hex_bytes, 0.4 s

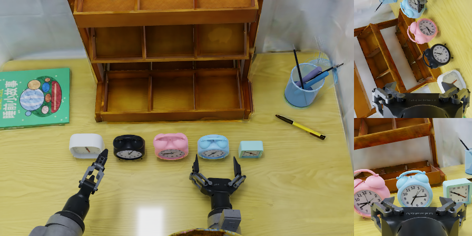R 103 1121 458, -4 22 97, 99 16 0, 101. L -176 969 377, 23 41 88, -41 86 -30, 101. Camera 1167, 0 89 45, 100 0 0

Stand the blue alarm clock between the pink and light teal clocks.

9407C664E7C763381902080380680E800800800002
